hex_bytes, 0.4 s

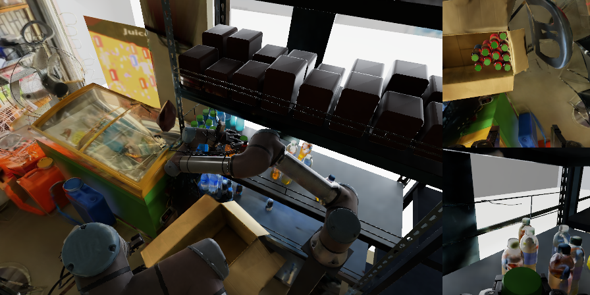R 118 826 960, 91 33 25, 26 1 -96, 40. L -266 637 272, -23 91 35, -79 3 -61, 57. Camera 1055, 0 67 74, 100 0 0

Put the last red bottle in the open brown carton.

80A82E7FBAFE7D6731FFF800800800800800800577
